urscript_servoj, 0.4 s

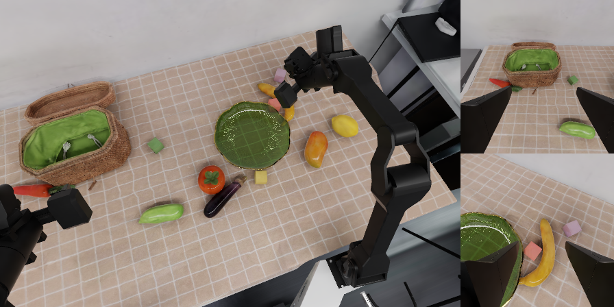R joints -8 122 107 -41 -20 -30, 546 -319 135, 58 27 -77, 46 -89 4, 63. L joints -1 70 80 -47 -1 0, 353 294 302, 78 0 -62, -1 -100 -1, 86. Camera 146 2 756, 36 -13 -93, -33 -94 0
servoj([-0.1475, 2.1350, 1.8743, -0.7077, -0.3576, -0.5238]) # right
rq_move(69) # right
servoj([-0.0179, 1.2286, 1.3911, -0.8290, -0.0104, -0.0008]) # left
rq_move(0) # left

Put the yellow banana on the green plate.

servoj([-0.1557, 2.4312, 2.2263, -0.8049, -0.4010, -0.6099]) # right
rq_move(67) # right
